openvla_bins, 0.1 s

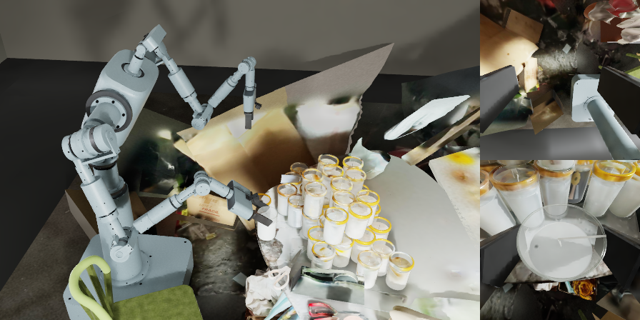R 102 211 1829, 79 48 39, 7 55 -83, 78. L 45 -186 2333, -1 84 54, -12 53 -84, 88. Camera 1325, 0 -83 -56

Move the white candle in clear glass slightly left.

129 130 132 128 128 128 186 128 128 128 128 128 128 254
